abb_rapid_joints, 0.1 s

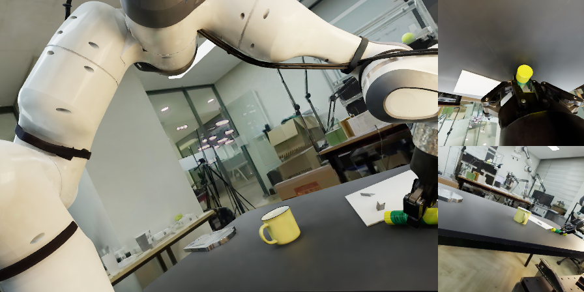R joints -33 48 -8 -97 51 118 -144, 541 -275 16, 22 59 -78, -94 34 -1, 30. Camera -86 -463 286, 72 69 7, 64 -63 -44
MoveAbsJ [-32.5,48.1,-7.9,-96.6,50.7,117.7,-144.0], vmax, fine, tool0;
g_MoveTo 29.7;

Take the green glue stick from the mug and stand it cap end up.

MoveAbsJ [-26.5,40.4,-10.9,-104.1,45.9,123.8,-138.4], vmax, fine, tool0;
g_MoveTo 0.3;
